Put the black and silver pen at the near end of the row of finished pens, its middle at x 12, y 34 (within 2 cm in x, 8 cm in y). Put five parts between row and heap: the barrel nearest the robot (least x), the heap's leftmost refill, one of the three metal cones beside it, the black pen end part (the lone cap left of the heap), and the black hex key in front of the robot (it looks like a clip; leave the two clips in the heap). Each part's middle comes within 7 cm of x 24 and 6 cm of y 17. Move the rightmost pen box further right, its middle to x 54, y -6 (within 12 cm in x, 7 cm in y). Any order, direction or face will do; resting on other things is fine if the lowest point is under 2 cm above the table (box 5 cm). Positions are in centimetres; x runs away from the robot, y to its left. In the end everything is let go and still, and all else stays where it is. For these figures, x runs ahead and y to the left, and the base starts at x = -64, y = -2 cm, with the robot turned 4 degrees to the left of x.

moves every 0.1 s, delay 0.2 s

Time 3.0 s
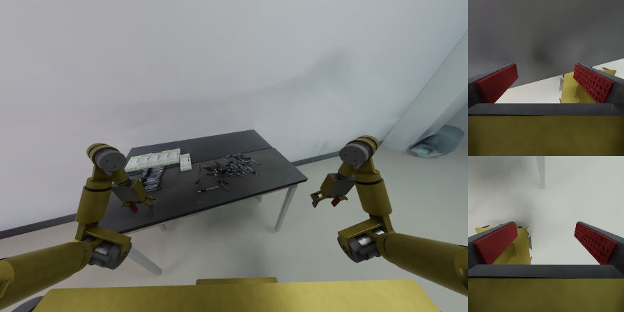C537 R603649339501600502600499501084e614620295 L387650338500600500600500500083e376620294 E500537

B518494481
B518494480
B518494480
B518494480
B518493481
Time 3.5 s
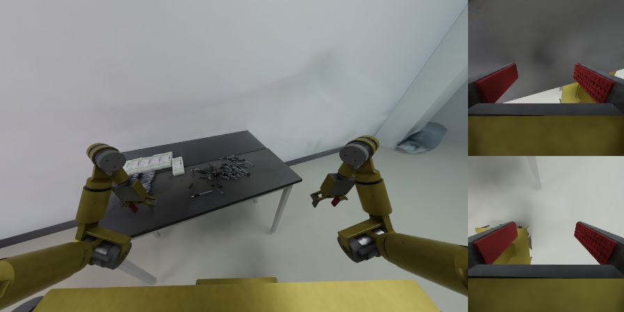C537 R609649342501600502600499502084e621620298 L394650339500600500600500501083e383621294 E500537

B518493481
B518493481
B518494481
B518494480
B518494480
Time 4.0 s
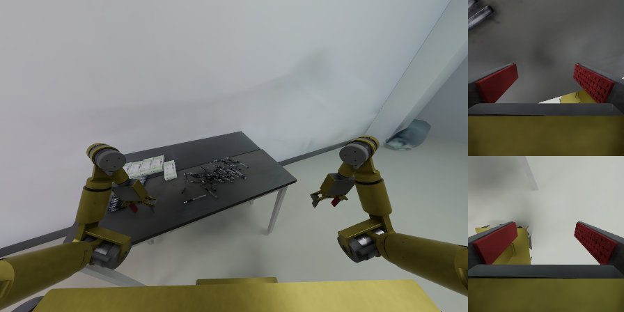C537 R604650338501600502600499501084e615621294 L389651338500600500600500500083e377621294 E500537

B518494480
B518494481
B518494481
B518494481
B518493481
